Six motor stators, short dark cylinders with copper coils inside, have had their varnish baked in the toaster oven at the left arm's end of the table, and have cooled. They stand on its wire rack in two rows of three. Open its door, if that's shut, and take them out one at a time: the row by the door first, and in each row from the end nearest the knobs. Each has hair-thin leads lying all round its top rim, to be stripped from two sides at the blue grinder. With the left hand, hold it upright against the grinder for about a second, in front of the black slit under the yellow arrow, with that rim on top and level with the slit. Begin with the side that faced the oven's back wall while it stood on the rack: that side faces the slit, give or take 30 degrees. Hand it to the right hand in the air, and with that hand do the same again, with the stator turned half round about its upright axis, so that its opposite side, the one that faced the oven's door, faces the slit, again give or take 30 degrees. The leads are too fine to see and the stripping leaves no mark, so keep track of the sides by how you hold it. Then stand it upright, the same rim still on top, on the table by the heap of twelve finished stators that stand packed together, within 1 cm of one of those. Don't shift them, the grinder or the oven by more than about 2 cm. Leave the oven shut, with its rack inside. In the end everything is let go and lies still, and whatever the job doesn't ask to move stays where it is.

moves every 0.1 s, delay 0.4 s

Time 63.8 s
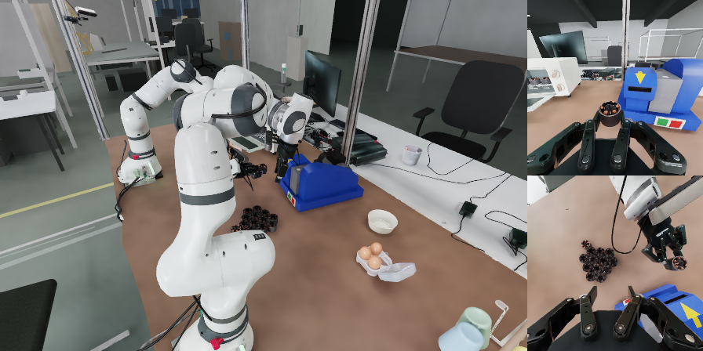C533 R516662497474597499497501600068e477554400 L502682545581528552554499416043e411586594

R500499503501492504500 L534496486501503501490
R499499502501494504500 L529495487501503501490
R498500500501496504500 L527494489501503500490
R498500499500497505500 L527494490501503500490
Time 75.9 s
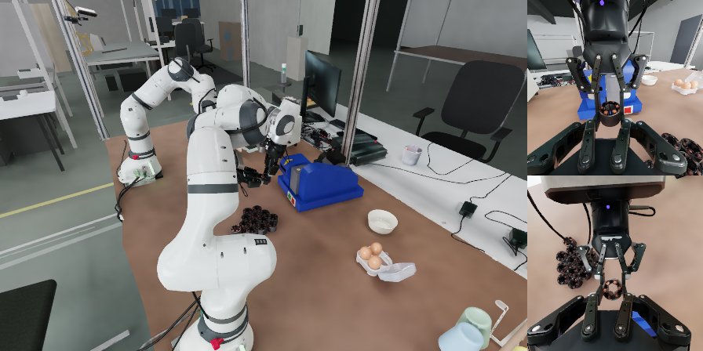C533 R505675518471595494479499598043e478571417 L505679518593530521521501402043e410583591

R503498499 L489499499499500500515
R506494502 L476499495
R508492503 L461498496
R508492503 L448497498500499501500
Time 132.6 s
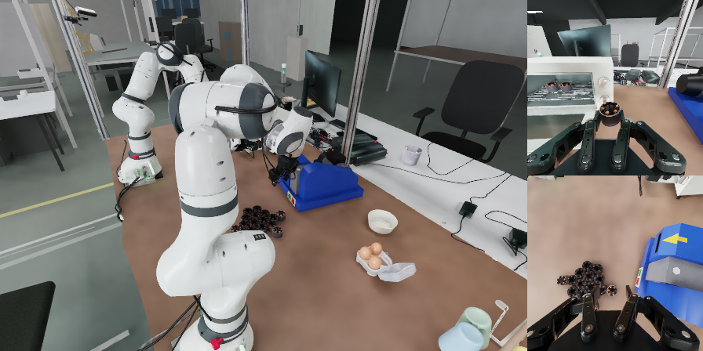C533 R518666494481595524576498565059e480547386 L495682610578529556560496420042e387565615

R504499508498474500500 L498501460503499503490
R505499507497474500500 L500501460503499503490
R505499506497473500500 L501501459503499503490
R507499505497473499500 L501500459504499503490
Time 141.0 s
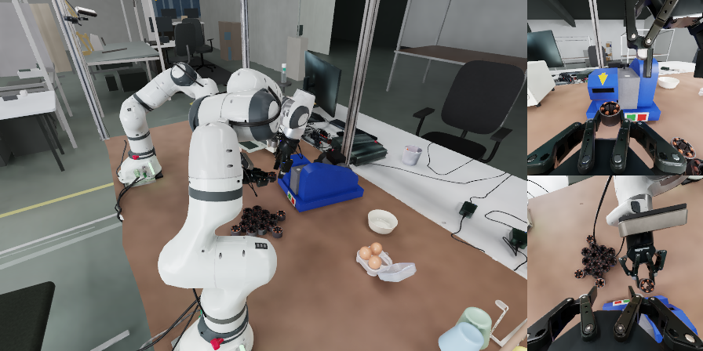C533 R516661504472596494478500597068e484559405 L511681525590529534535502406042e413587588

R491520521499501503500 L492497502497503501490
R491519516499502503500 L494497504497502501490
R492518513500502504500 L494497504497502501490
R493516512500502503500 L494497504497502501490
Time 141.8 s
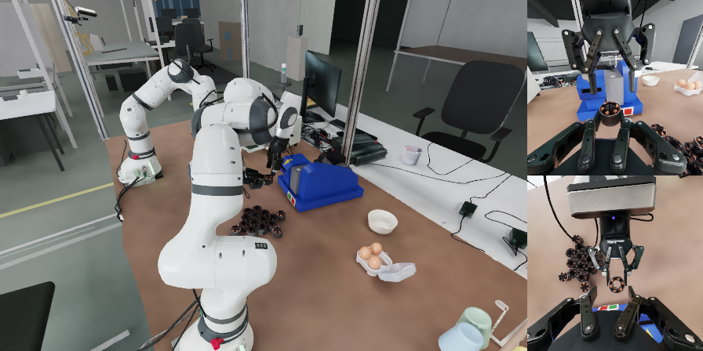C533 R509668516475596493477501597068e483566413 L507680518593528523523502403042e411583588

R493516507501502504500 L500500498
R494514507501502504500 L501501498
R494511506501502504500 L502501498
R495508506500502504500 L502501499
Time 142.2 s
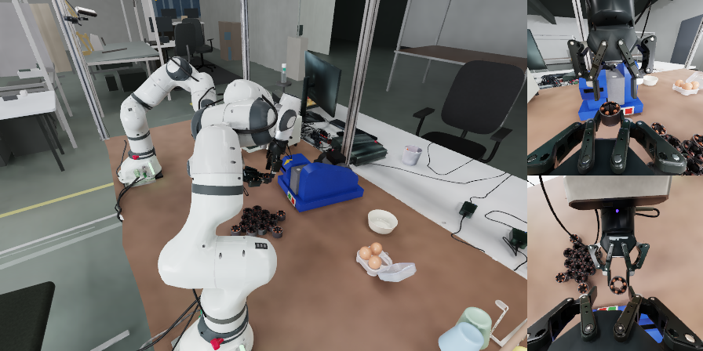C533 R508670516475596493477501597068e483567414 L506678519593529521521501402042e409581590

R496506507501502504500 L502501499
R496506507501502504500 L502501499
R496506507501502504500 L502501499
R498506506500501503500 L502501499
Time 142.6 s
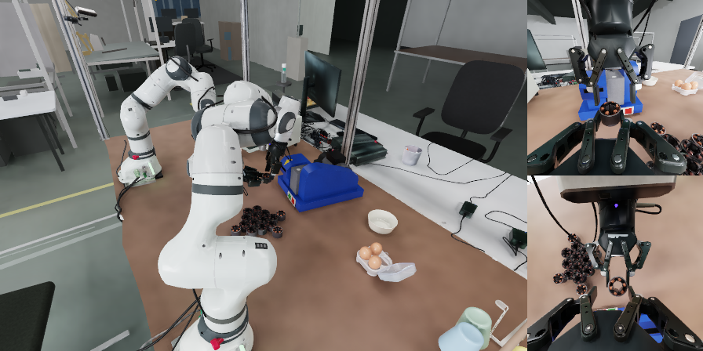C533 R507673516475596493477501597068e483568415 L505678519593529520521501402042e409580590

R500504505 L502501499
R501502505 L502501499
R501500504 L502501499
R500498502 L502501499
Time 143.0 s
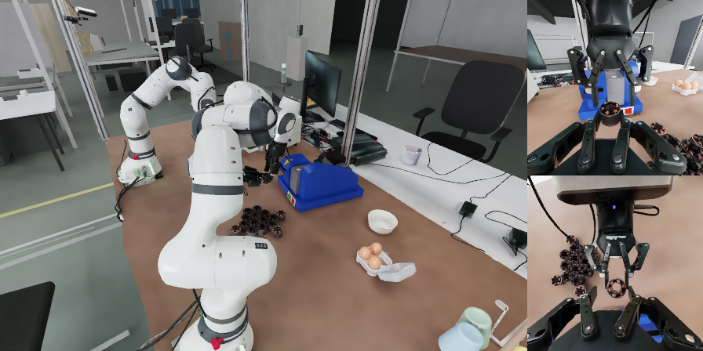C533 R506673517473596493478500598068e483568415 L505678519593529520521501402042e409580590

R499498500 L501501499
R498498498 L501502499
R499498497 L501502499
R499499497 L500503500
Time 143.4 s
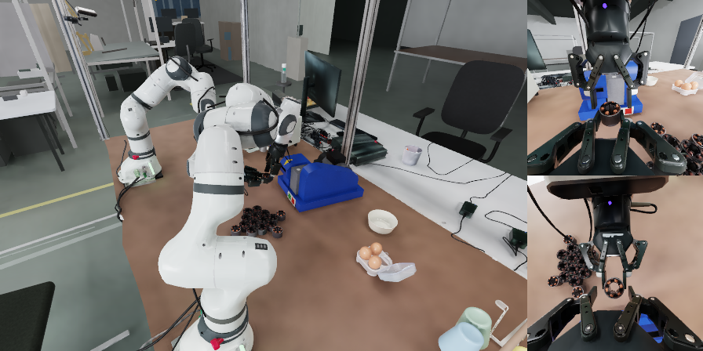C533 R507675518472596494479500598068e483570416 L506678519593529521521501402042e409580590

R500500498 L500503500
L500503500
hold
hold
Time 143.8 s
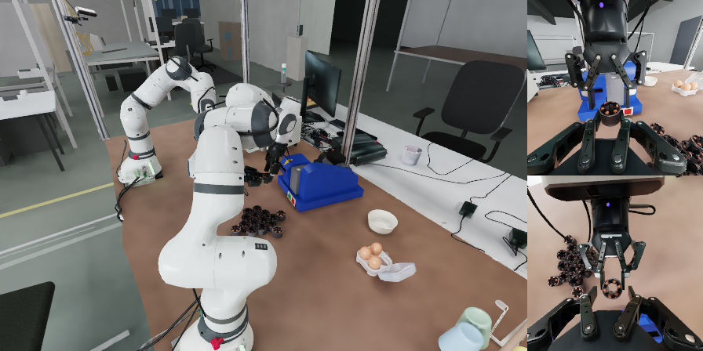C533 R506674519471596494478500598068e484570416 L506678518593529520521501402042e409580590

hold
hold
hold
hold
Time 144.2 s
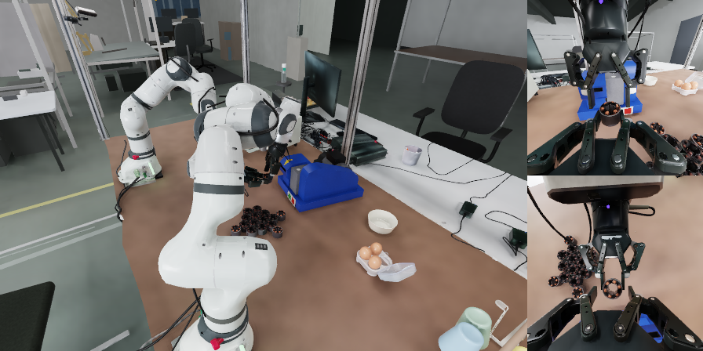C533 R506674518471596493478500598068e484570416 L506679518593529521521500402042e409581589

R498505498500500500482
R496510497500500500482
R496510497500500500483
R497508498
R498505501
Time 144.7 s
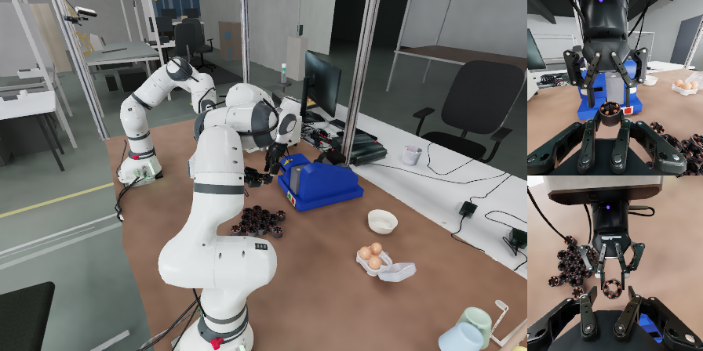C533 R506674518471596493478500598068e484570416 L506679518593530521521500402042e410581590

R499505501 L500498501
R499504501501500499460 L500498501
R499504501501500499460 L500498501
R499504501501500499460 L500498501
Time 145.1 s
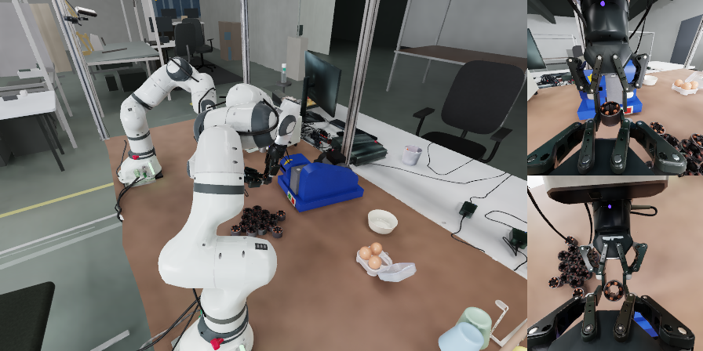C533 R506676517471595492478501598050e483570417 L506679518593530521521500402042e410581589

R499504499500500499460 L501497501
R499503499500500499460 L501497501
R499502499500500499460 L501496501
R499501498 L500498501500500499539
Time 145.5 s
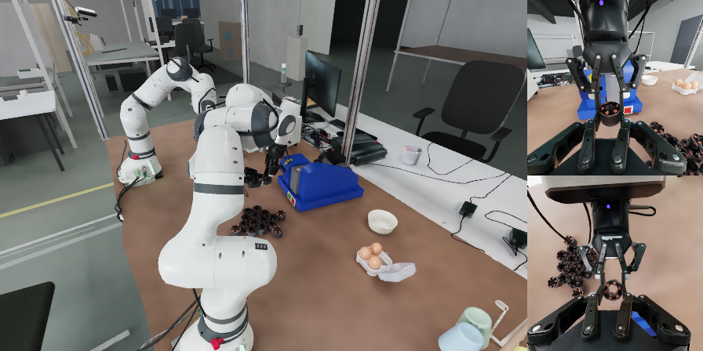C533 R506676518471595493478500598043e483570417 L506679518593530521521500402042e410581589

R499500498 L500499500500500499539
R499499498 L500499500500500499539
R499499497 L500499500500500499530
R500498497 L488499497499500500516
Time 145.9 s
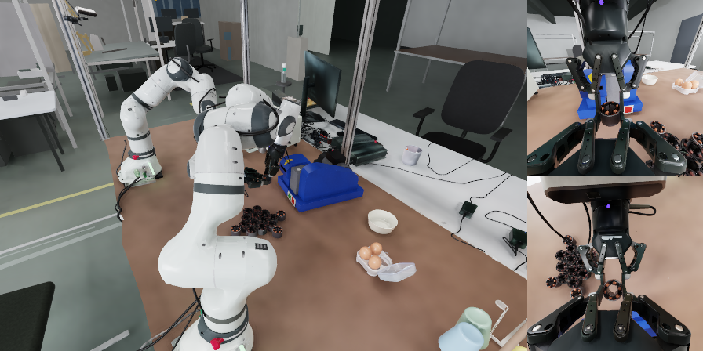C533 R506676518471596494478500598043e483570417 L506680518593530521522501402042e410582589

R501494500 L476501493
R502492502 L462499495
R502491502 L451498499499499502500
R502491502 L452499518499495502500
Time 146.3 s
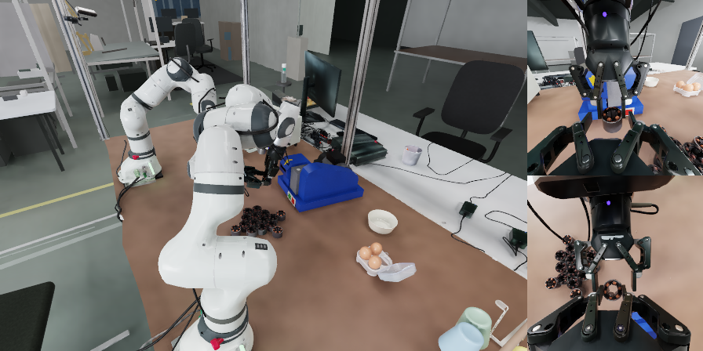C533 R505678517471595493478500598043e483570417 L506678519593528522523501403079e410582589

R501492501 L459499536499491502500
R501495499 L468500551499489502500
R501497498 L474502559499488502500
R502500498499504500490 L476503561498488502500
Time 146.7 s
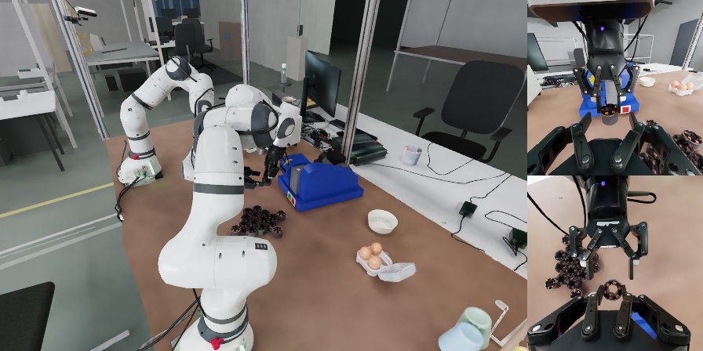C533 R505678518471596494478500598043e483570416 L499677516594528522522500403080e409580589

R501501498499508500490 L476504560498488502500
R501501500499515500490 L476504557498489503500
R500501502499522501490 L476504555498489502500e479478511
R499502504500526501490 L477504555498490502500e478477511
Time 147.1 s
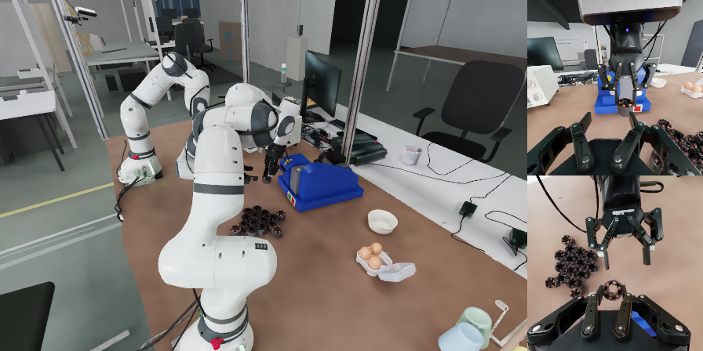C533 R505676518472596495478499598043e483569416 L493675527591527531532501405080e406576590

R497502505501529502490 L477503555498491501500
R496501505502531502490 L478503555498492501495
R495501505502531502490 L479504556498493502495
R495500504502531502490 L479506556498494502494
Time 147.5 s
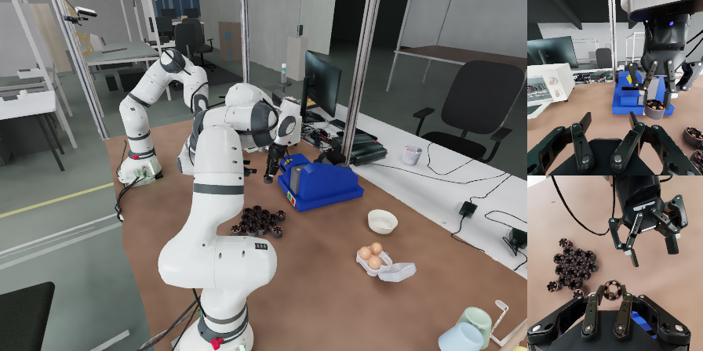C533 R507676519473596496491501600043e483569416 L490675542587527541542501409080e402572595

R495500504502532503490 L480507554497494503500
R495500504502532503490 L480507552496495503500
R496501504502532503490 L481507551496495502500
R496501504502532503490 L481506550497495502500e475485518
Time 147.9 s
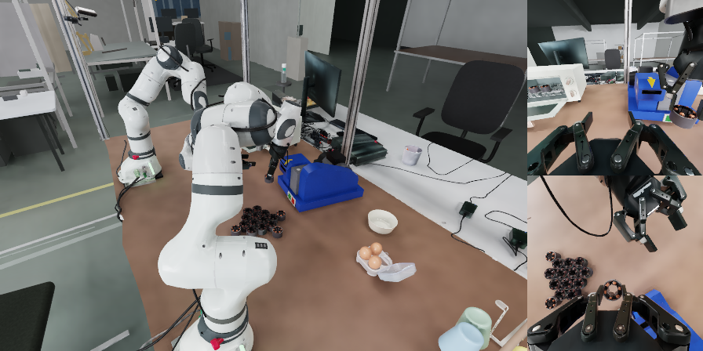C533 R508676521474596504518501598043e482567414 L487675558584526548549501413075e398568599

R497501504502531503490 L482506549497496501500e475487518
R497500503502531503490 L482506548497497501494
R497500503502531503490 L483508548496497501494
R497500504502532503490 L483507547496497501493
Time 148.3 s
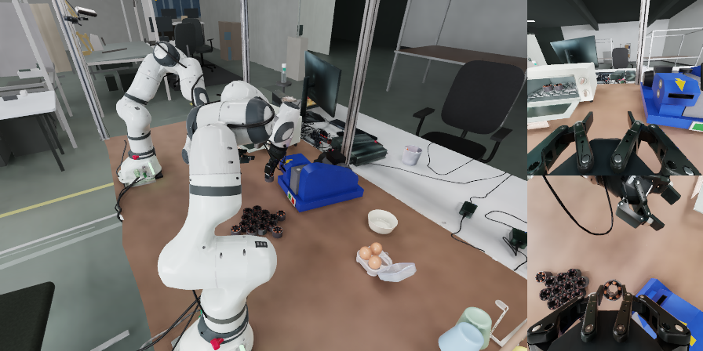C533 R508676523477596512546500589043e480565413 L485675574580527554556502417074e393565604

R497500504502532502490 L484506547496497501500
R498500504502532502490 L484506547497497501500e475489515
R498500504502531502490 L484506547497497501500e475491516
R499500503502531503490 L483508548497497501500
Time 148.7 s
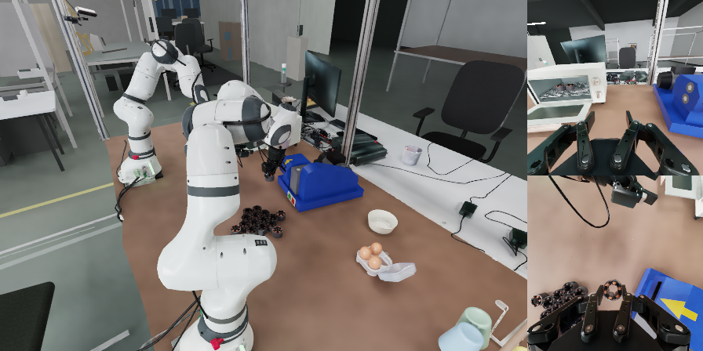C533 R509676524481596519570499572043e478564411 L482676589576527559560502420068e388563609

R499500503502531503490 L483509547496496501500
R500500503502531502490 L483508546496496501494
R500500504502531502490 L484507545496497501494
R501501504502531501490 L484507545496497501486e477494513
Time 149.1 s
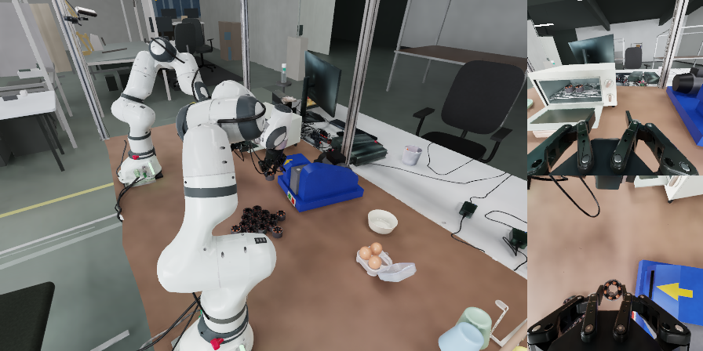C533 R509676526488596524588499548043e475563411 L480675604573526563564502424066e382561613

R502502504501531501490 L484506546497497501492e477496514
R504503504501530500490 L484508547497496501492
R506505505501530499490 L484509546496496501500
R507506506500530498490 L487511545496497502500
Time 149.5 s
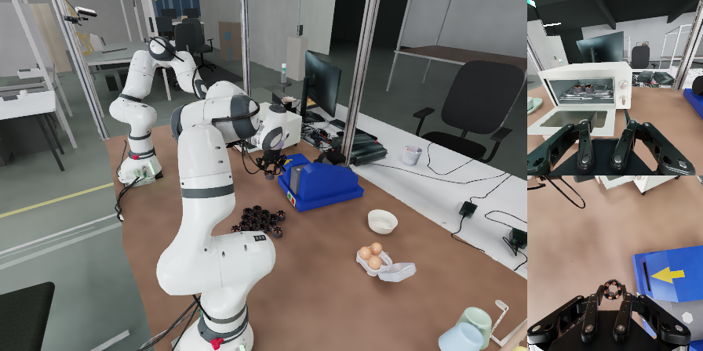C533 R509676527495596528598500520043e472563410 L478676619570527566569502427060e377561618

R508507507500530497490 L491511545496497502500
R508508508500530497490 L498511546496497501500
R508507510501530497490 L503511546496498501500e490508517
R509506512501530497490 L510513544496499501500
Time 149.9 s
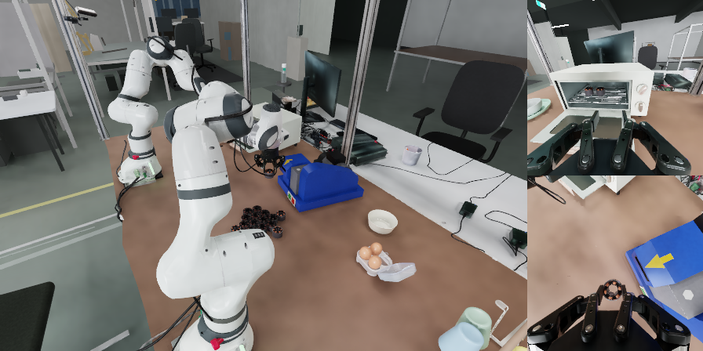C533 R508675528501596529600502491042e468563410 L475676634566526570572501431052e372560623

R509505513501530497490 L514517543496500501500
R509505512500529497490 L520522540495500502500
R508505511499529497490 L525527538495501503500
R508506511499528497490 L528530534495501503500
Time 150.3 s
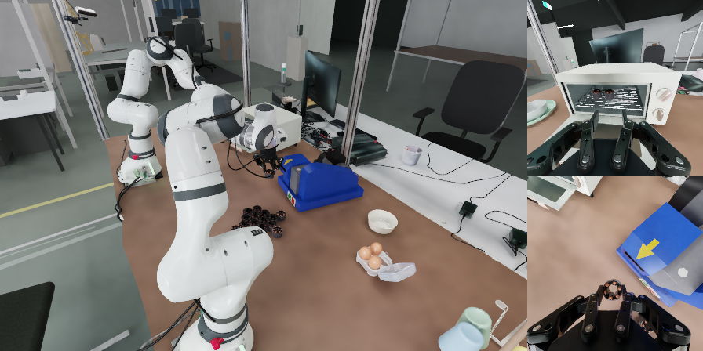C533 R509675528509596527592502462042e463565411 L475676648564525573575501434052e369561626

R508505511499526497490 L528531529495502503500e513529523
R508506510499521497490 L525530522495502503500e515525517
R513506510499519497490 L522528516496502503500
R516506510499517497490 L520523511496502503500
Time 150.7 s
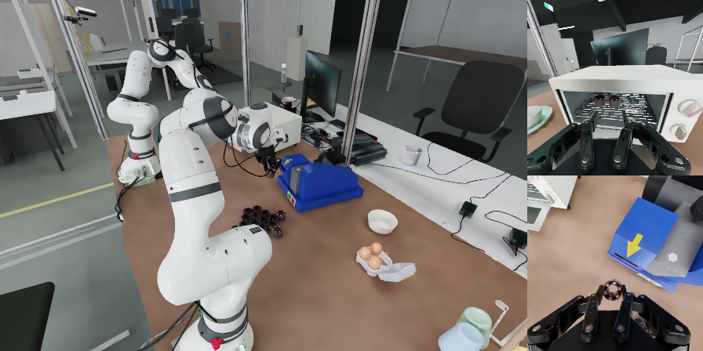C533 R510675530516596523578502437042e458568413 L481677661564524573575501434052e369565630

R518506510499515497490 L516521508496503503500
R516506509500512497490 L512520506496503503500
R516507509500509498490 L507519504497502503500e509507501
R516508508500507498490 L503519501497502503500e510505498
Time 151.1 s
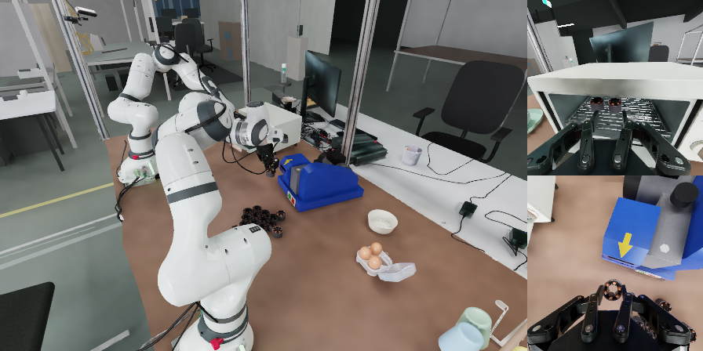C533 R511675532521596519563502422042e455572415 L487680669564525573575500434052e371570634

R516508508499507498490 L502518497497502503500
R516508508499507499490 L501516495496502502500
R515508508499507499490 L500514496496501502500
R513508508499505498490 L498513498496501502500
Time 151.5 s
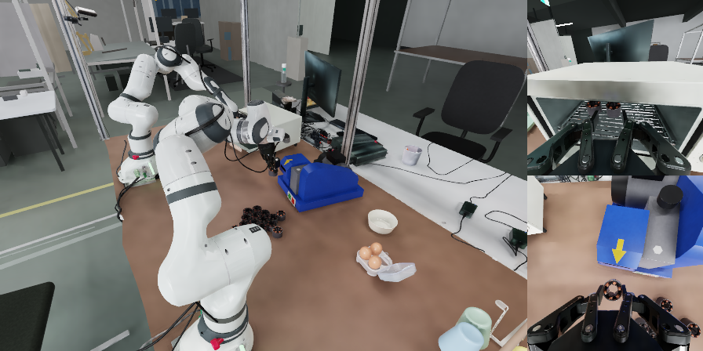C533 R514675533524596517554501416042e455575417 L491681672564526572575500433052e373572635

R510508507500504498490 L498511499496500501500
R507508506500503498490 L498508499497500500500
R506508505 L499505499
R506508504 L500502499
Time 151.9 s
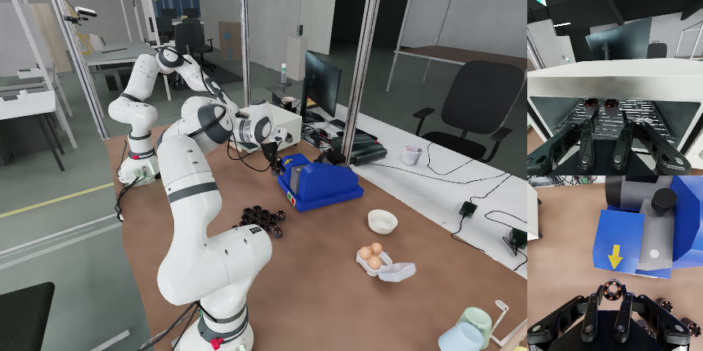C533 R517675534524596515550501414042e456577419 L491683672565527571573502432052e375573635

R506507504 L501501499
R505507504
R504505503
R503503502
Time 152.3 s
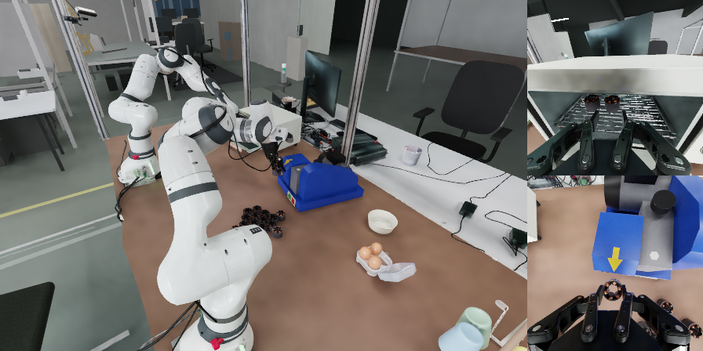C533 R517675534525596515549501413042e456578419 L491685672565529570573500432052e375573635

hold
hold
R498498499
R498498499
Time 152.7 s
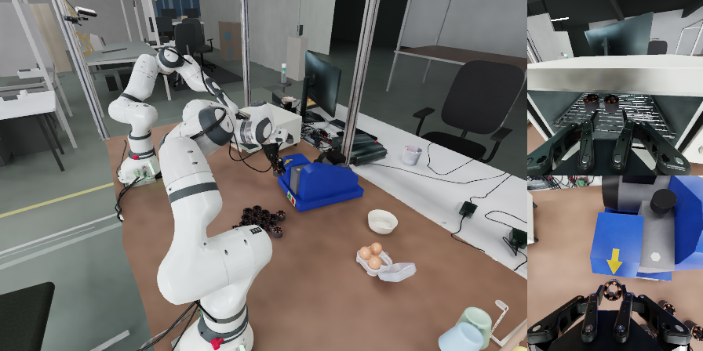C533 R519677535527595514548500412042e456579421 L491685671565529570573500432052e375573635

R498499498
R498499498
R498499498
R498499498
R498499498
R498499498
R498499498
R498499498
R498499498
R498500499
R499500498
R499501498
R499501499
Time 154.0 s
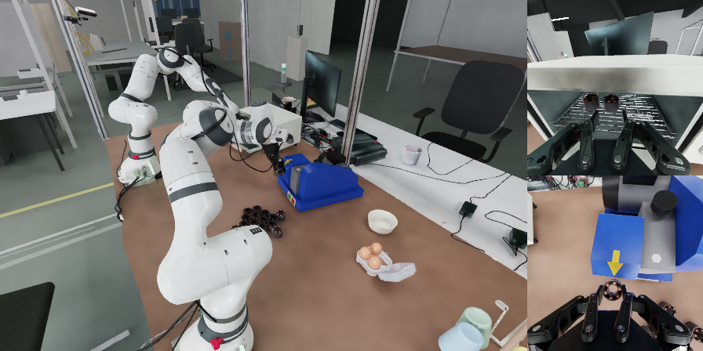C533 R519677536527595514548500412042e456580421 L491686671565529570573500432052e375573635

hold
hold
hold
hold
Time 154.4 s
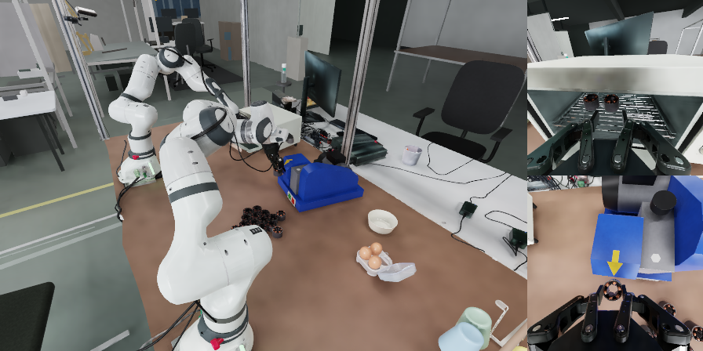C533 R519677536527595514547500412042e456580421 L491686671565529570573500432052e375573635

hold
R504500501
R506501502
R507501502
R509501504
R510501505
R509501506
R507501506
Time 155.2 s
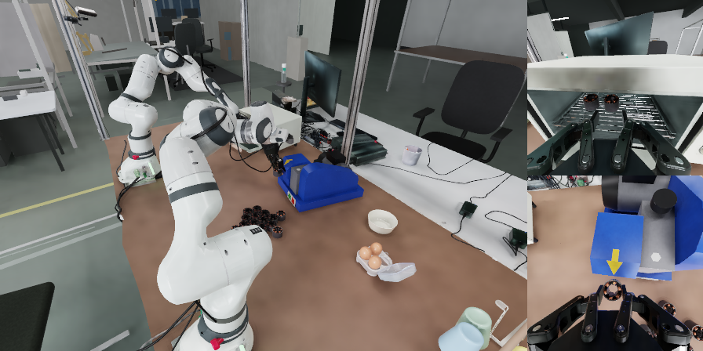C533 R519677535526595514547500412042e456580421 L491686671565529570573500432052e375573635

R505500507
R503500507
R503500508
R503500508
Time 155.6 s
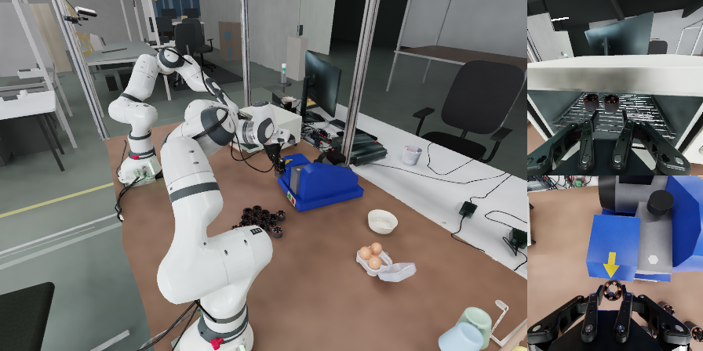C533 R521677535526596514546500411042e457580421 L491686671565529570573500432052e375573635

R504500507
R504501505
R504501503
R505501503
